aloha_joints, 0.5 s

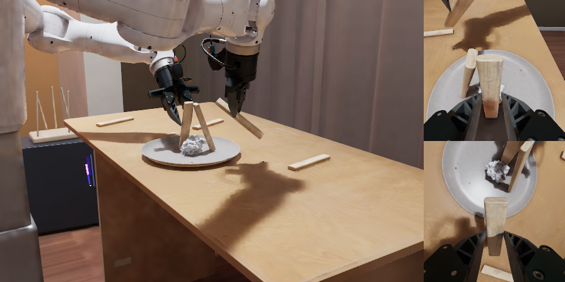R joints -26 -50 24 -77 -12 -9 78, 505 -147 133, 9 28 -96, 75 61 25, 24. L joints 42 -54 -26 -79 -20 21 -57, 444 8 83, 0 -68 -73, -100 0 -1, 24. Camera -84 -1067 370, 47 84 -27, 87 -49 -1
[0.729, -0.944, -0.459, -1.385, -0.343, 0.373, -1.002, 0.30, -0.453, -0.872, 0.417, -1.337, -0.205, -0.157, 1.363, 0.29]

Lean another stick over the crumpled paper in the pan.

[0.729, -0.944, -0.459, -1.385, -0.343, 0.373, -1.002, 0.00, -0.539, -0.799, 0.450, -1.439, 0.045, 0.113, 1.305, 0.00]
